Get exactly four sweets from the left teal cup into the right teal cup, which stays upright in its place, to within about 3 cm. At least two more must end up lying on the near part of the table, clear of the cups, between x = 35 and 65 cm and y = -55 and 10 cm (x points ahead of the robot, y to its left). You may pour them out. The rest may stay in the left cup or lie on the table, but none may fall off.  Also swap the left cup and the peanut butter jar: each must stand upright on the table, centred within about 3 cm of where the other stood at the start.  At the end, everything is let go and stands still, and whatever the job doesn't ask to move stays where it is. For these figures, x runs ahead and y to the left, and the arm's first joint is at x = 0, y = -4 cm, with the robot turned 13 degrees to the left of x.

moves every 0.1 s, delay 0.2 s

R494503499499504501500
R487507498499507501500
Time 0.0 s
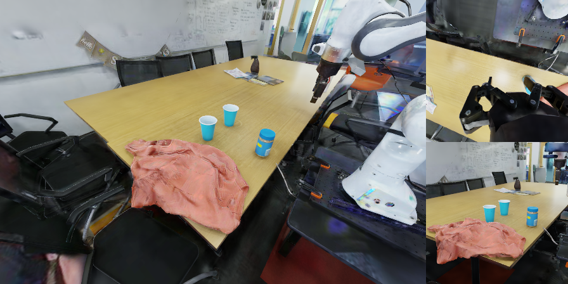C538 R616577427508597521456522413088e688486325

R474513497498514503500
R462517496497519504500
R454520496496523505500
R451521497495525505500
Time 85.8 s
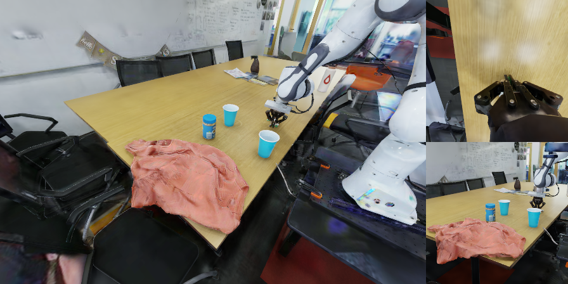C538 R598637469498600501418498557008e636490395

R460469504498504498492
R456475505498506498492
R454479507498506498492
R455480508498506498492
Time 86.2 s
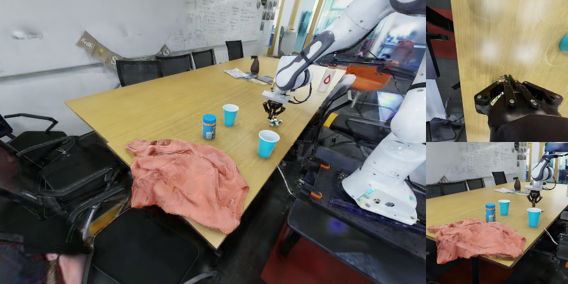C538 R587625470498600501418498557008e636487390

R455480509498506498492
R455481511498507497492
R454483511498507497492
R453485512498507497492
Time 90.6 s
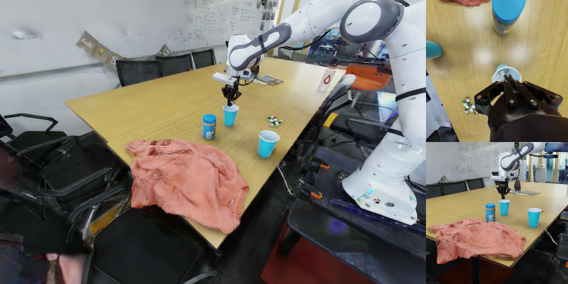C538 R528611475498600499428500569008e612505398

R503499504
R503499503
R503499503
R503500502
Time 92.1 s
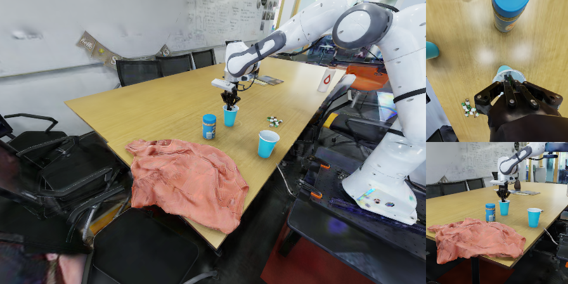C538 R529622475501600497428503569008e609509400

R497502505502500501511
R498499505502500501509
R498492504
R499486504
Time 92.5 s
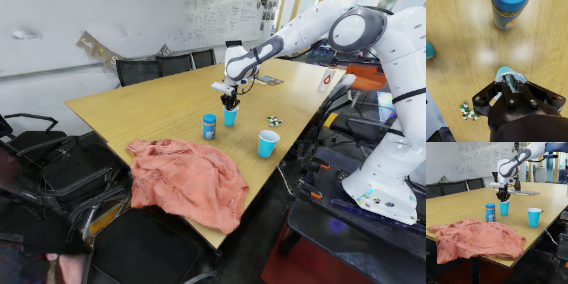C538 R528623476501600497428503569019e609511401

R501474503
R504463502
R516464500501501500521
R526468499501502500521
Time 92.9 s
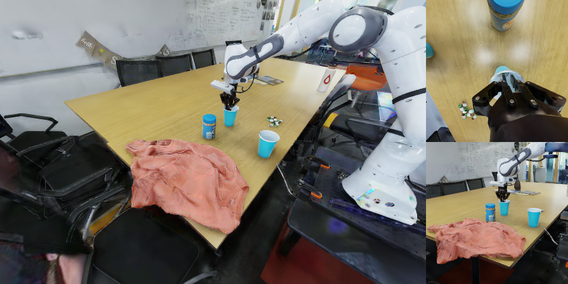C538 R527619477500600499428501569019e609510400

R539479498500503500519
R550490496499504499510
R555495494499504500500
R557497494499504501500
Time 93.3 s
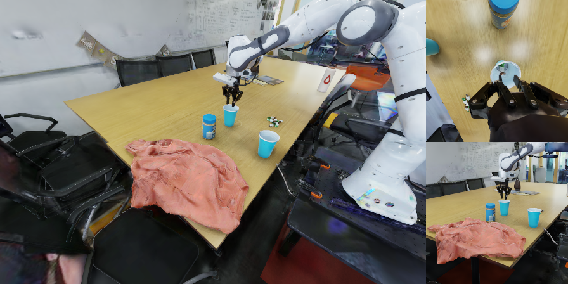C538 R534612480501600500430501571041e613505398

R555498493500503502500
R554498492500503503500
R553500491500502503500
R553501491500501503500
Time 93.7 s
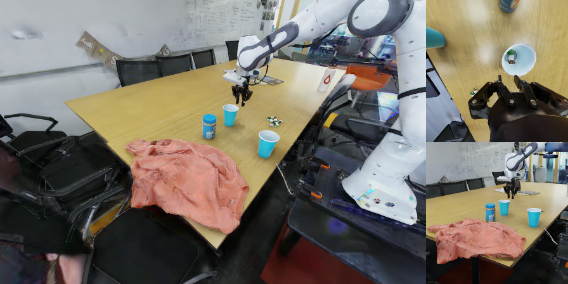C538 R549612481503600500435502576041e618499397

R552503490499500504500
R551505490499500504500
R550506490499500504500
R549506490500500504500
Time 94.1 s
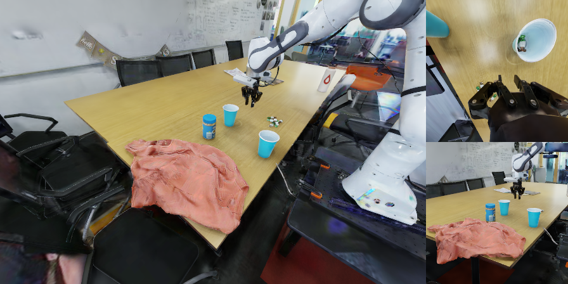C538 R563614482504600499437503578041e624495395

R548506490500500505500
R548506490500500505500
R548506491500500505500
R548506491500500505500
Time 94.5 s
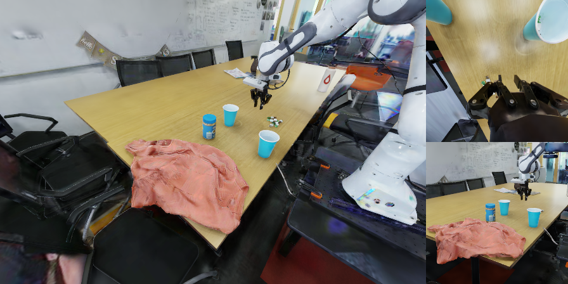C538 R577617482504600499439503579041e629492394

R547506491500500504500
R543505491501500504500
R533502491501500504500
R525504491501499505500
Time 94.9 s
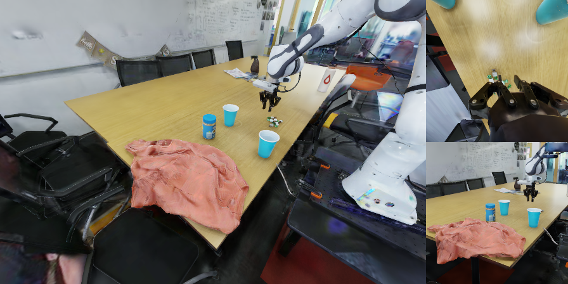C538 R591621483504600499441504580041e632490394

R519505491501499505500
R516507492501499504500
R515507492501499504500
R511505493501498504500
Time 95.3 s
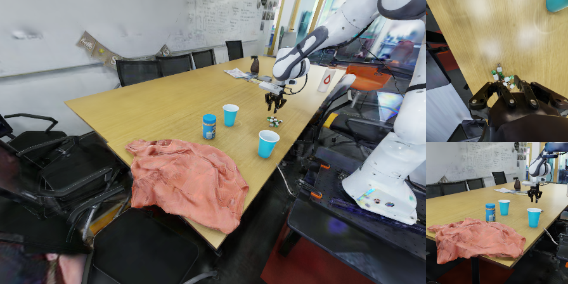C538 R598623482503600499441503581041e635489394

R508505494501498504500
R505506495501498504500
R504507495501499504500
R503509496501499504500
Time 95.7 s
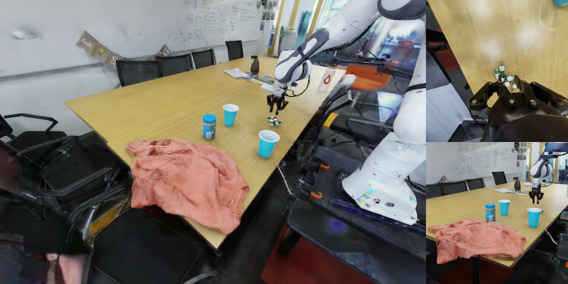C538 R600625482503600499441503581041e635489394

R503509497501498504500
R503507497500498503500
R503505498500498503500
R502502498501499503500
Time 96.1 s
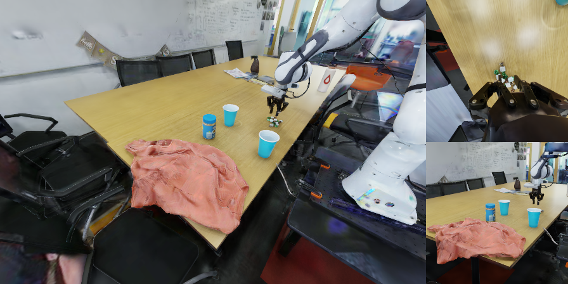C538 R601627481503600499441503581041e635490394

R502501499501499503500
R502501499501499504500
R502501499501499503500
R502501499501499503500
R502501498501498503500
R502501498501498503500
R502501498501498503500
R502501498501498503500
R502501498501498503500
R502501498500499503500
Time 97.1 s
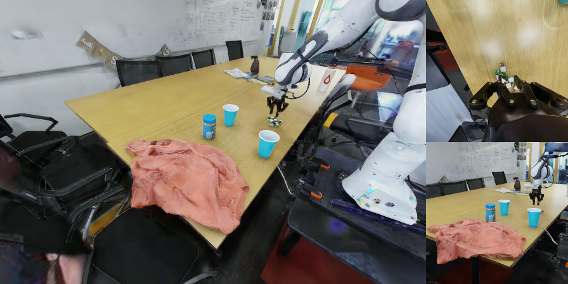C538 R601628481502600499441502581041e635490395

R502500498
R501498498
R500498498
R499498498
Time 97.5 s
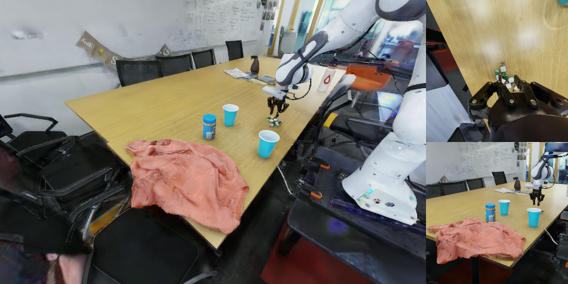C538 R601628481501600499440501580041e635490395

R499498498
R499498498
R499498498
R499498498
R499498498
R499498498
R499497498
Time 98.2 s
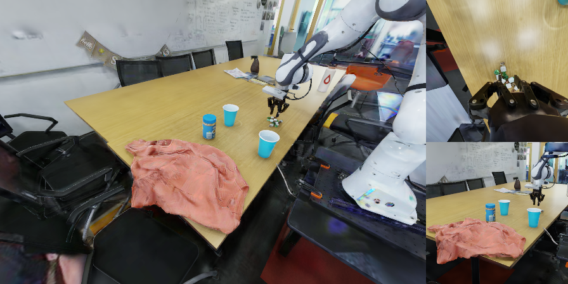C538 R601628481500600499440501580041e635490395

R499497498
R499498498
R500499499
hold
hold
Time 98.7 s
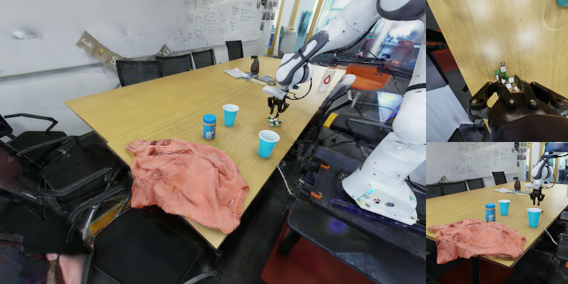C538 R601628481500600499440501580041e635490395

R497505497
R495510495500499500500
R492521491500497500500
R489531489500496500500
R490539491500497500500
R492543494
R495537499
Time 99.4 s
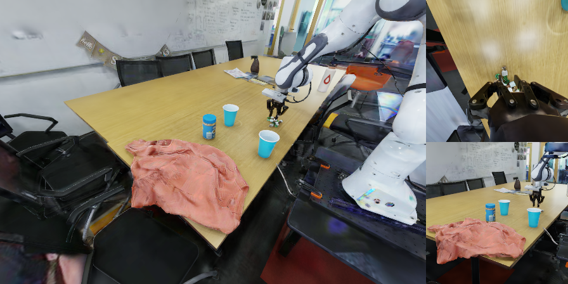C538 R599633477499600499438500578041e634491396

R496529502
R497521504
R496515505
R496512505
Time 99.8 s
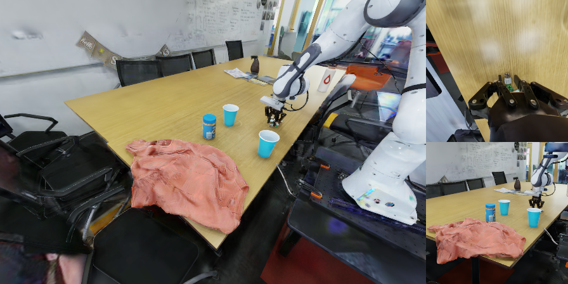C538 R599642475499600499438500578041e632494399

R496511506
R496511506
R495511506
R495512506
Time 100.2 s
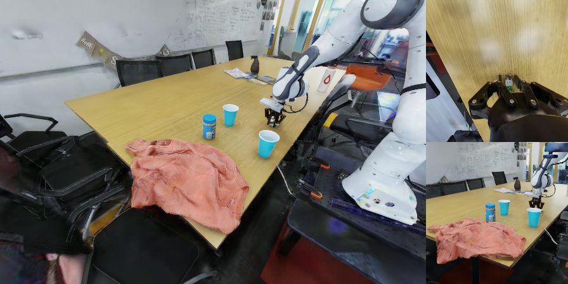C538 R599644475499600499438500578041e631495401

R495512506
R495511506
R496510507
R495510507
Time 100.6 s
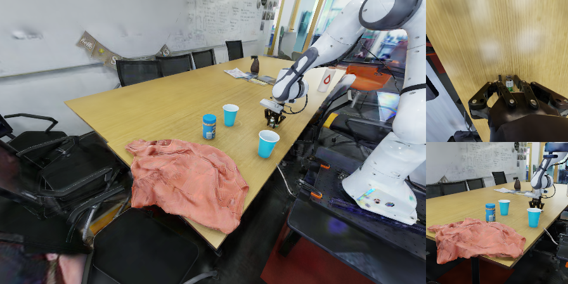C538 R599645475499600499438500578041e631496401

R495509507
R495506507500499499460
R495502507500499499460
R496501506500499499462
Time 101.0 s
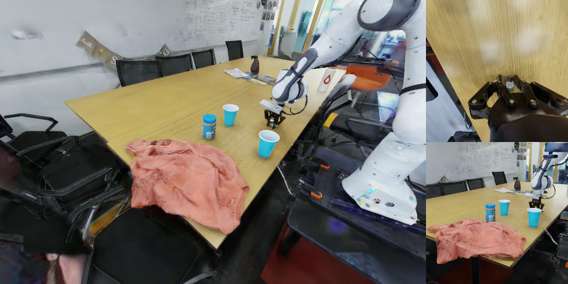C538 R599646475499600499438500578038e630496402

R496500505500499499472
R497501504499499499481
R497501504499499499490
R497493504499499499492
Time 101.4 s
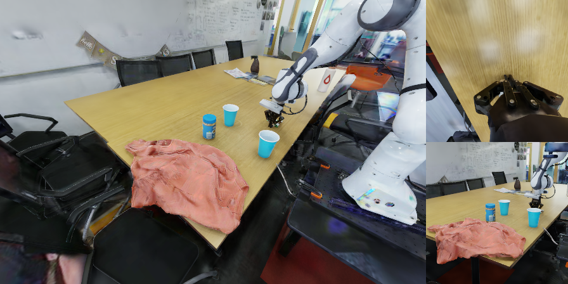C538 R598646476499600500437500578008e631496401

R497486504499500499492
R496472503499500499492
R496461502
R488456501
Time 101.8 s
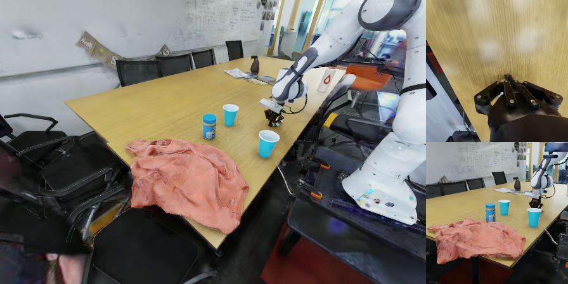C538 R598643477498600501437499578008e631495400

R480455500
R470462500
R463469501499501497492
R459475502499502497492
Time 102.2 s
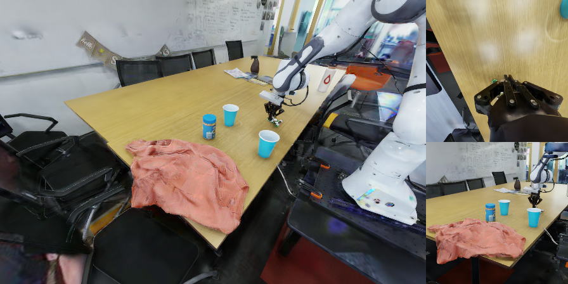C538 R593631477497600500436498577008e633491395

R458478503499502496492
R459479505499502496492
R459479506499502496492
R460479507499502495492
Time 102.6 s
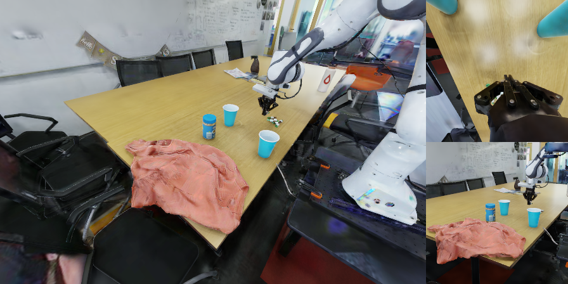C538 R580623477496600500435497576008e631489392

R459480508499503495492
R458482509499503495492
R458485509500503495492
R457489509500502494492
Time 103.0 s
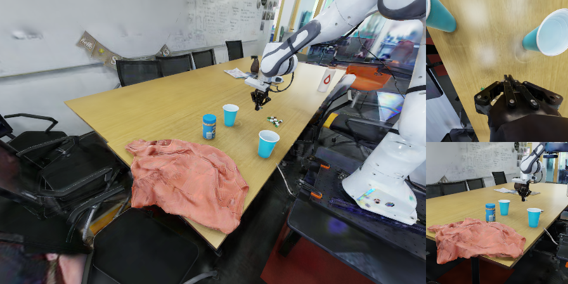C538 R566614477495600499436497576008e628490391

R456492509500502494492
R454496509500502494492
R453500509500503494492
R452504508500503494492
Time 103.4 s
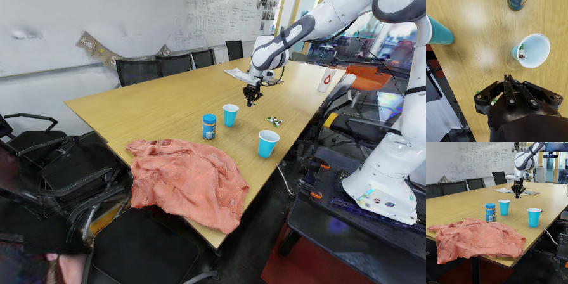C538 R554610476495600499435497576008e624492392

R455507508501503494492
R466508508501503494492
R471509508501503494492
R476508508501503494492
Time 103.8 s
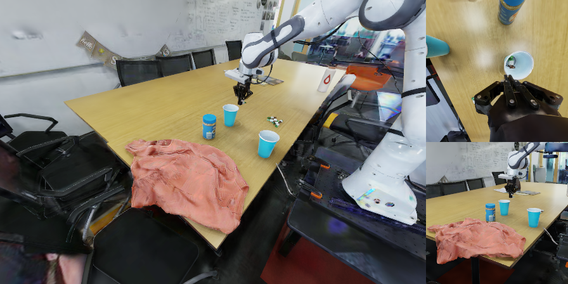C538 R541609476495600498435498576008e618497394

R478507507501503494492
R480506506501503494492
R483506506502502494492
R486506506502502494492
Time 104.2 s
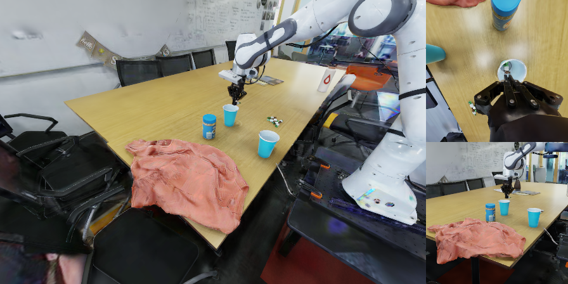C538 R534610476495600498436498576008e614501395

R489506505502503494492
R490506505501503494492
R490506504501503494492
R490506504501503494492
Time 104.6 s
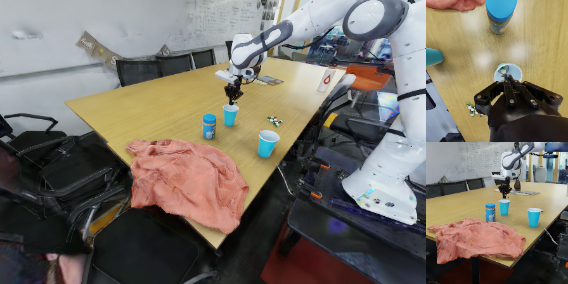C538 R530610476495600498435498576008e612503396

R493506504502503494492
R496506504502503494492
R498506504502502494492
R500506504502502494492
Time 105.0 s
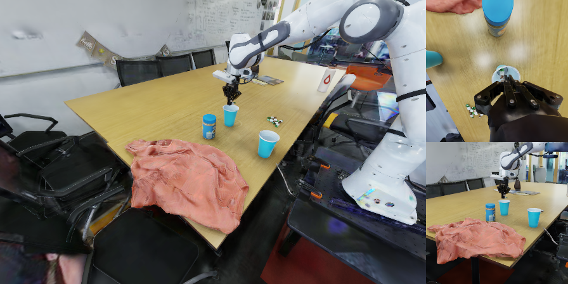C538 R528610476495600498435498576008e611504396

R500505504502502494492
R500505504502503494492
R500505504502503494492
R501506504501503494492
R501506504501502494492
R501506504502502494492
R501505504502502494492
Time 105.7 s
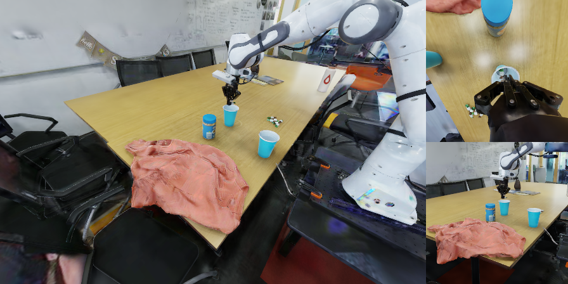C538 R527610476495600498436499576008e611505397

R501505504502502494492
R501505504502502494492
R500505504502503494492
R500505504502503494492
R499505503501502495492
R500505503501502496492
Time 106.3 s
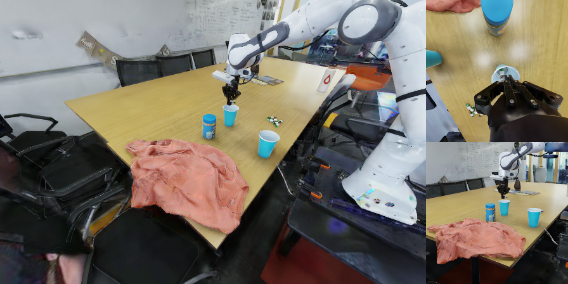C538 R528610477497600498436499577008e611505397

R501504503501502496492
R501503503501502496492
R501503503501502496492
R501503503501502496492
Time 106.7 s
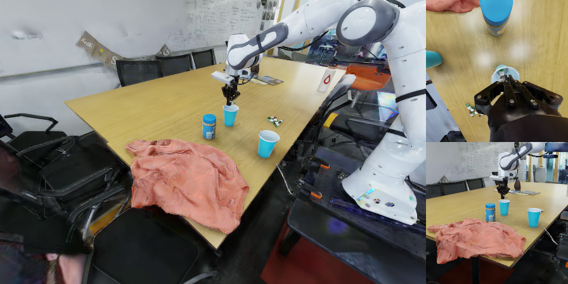C538 R527611477497600498436500577008e610506397

R501503503502502496492
R501503503502502497492
R501503503502502497492
R501503503501502497492
R500510503501502497492
R499516502501502497492
R498527502502502497492
R497535502502502497492
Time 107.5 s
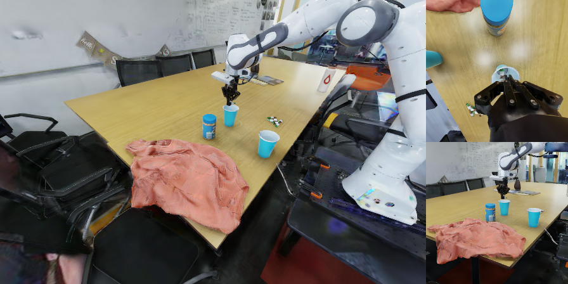C538 R528611476498600498436500577008e610507397

R496535503502502498492
R497532504502502498492
R497521504503502498514
R497512504503502498511
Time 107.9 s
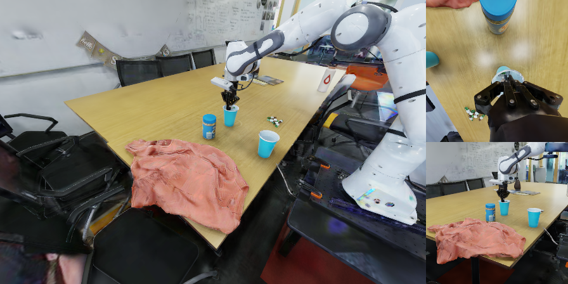C538 R527620476499600497435502576008e608509398

R497505504503502498511
R498503505503502498500
R498497505503502498500
R498491505503502498500
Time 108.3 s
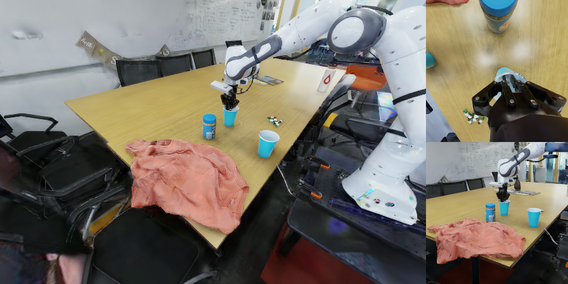C538 R527623476499600497435502576019e607511399

R499479505503502498500
R501468503502502498500
R508460505502502497540
R514456507501503497540
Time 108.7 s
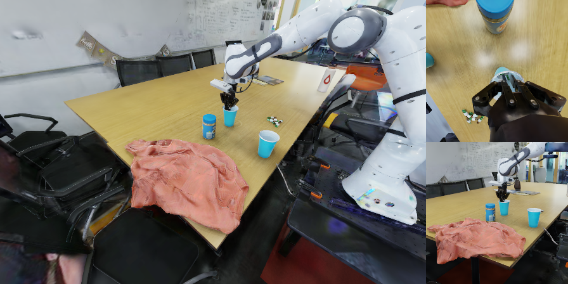C538 R526617477497600498435500576020e608509398

R520458511501502497540
R525462514501502497540
R527465515500501497540
R528467516500500497540
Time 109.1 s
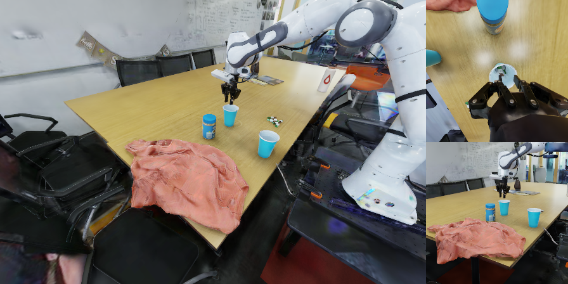C538 R529606480497600499437499578048e611505397

R524472513500500497532
R520478510500499497523
R513487505500499497515
R508494502500499497506
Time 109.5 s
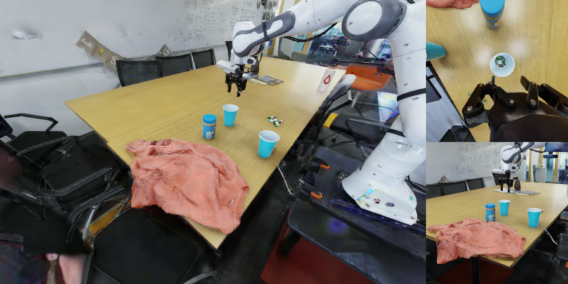C538 R535597485498600500438499578082e614502397

R506498500
R505500500
R505500500
R505500500
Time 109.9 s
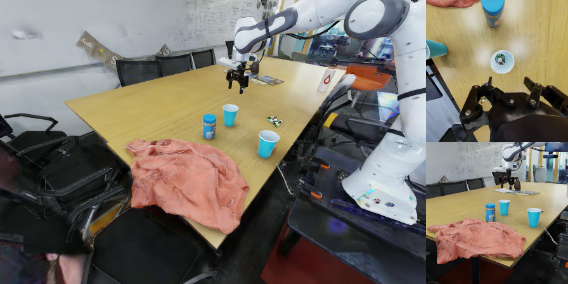C538 R536595485498600499438499578088e615502397

R505500500
R505500500
R504499501
R503499502
R501499502
hold
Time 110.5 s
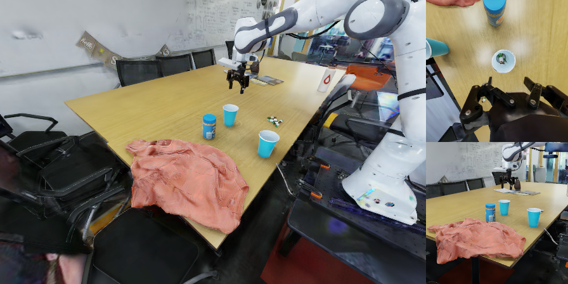C538 R537595485499600499437500578088e615502397

hold
hold
hold
hold
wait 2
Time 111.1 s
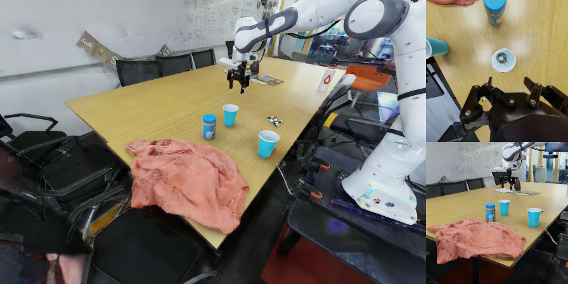C538 R537595485500600499437500578088e615502397

hold
hold
hold
hold
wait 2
